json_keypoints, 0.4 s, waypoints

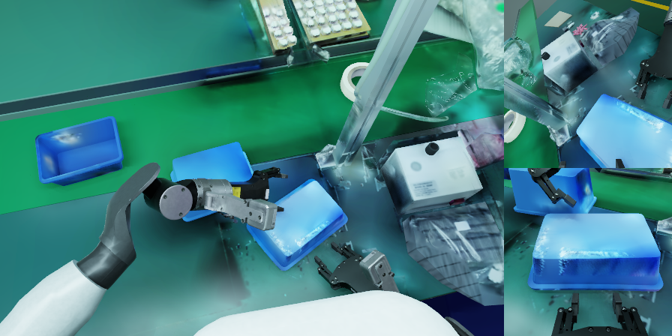R 245 -177 25, 83 39 -41, 42 -91 0, 43. L 381 -92 113, 7 -83 -56, -79 29 -53, 65. Camera 107 28 833, 43 -10 -90, -22 -97 0
{"right": {"points": [145.7, -223.7, 74.7, 231.5, -148.7, 25.5, 258.3, -206.1, 25.4]}, "left": {"points": [373.6, 7.3, 179.9, 347.8, -79.7, 90.7, 415.0, -104.7, 135.9]}}

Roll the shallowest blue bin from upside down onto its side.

{"right": {"points": [145.9, -223.8, 74.7, 231.4, -148.2, 25.6, 258.6, -206.5, 25.5]}, "left": {"points": [417.9, 13.6, 195.1, 394.0, -50.7, 87.6, 447.2, -96.4, 137.8]}}
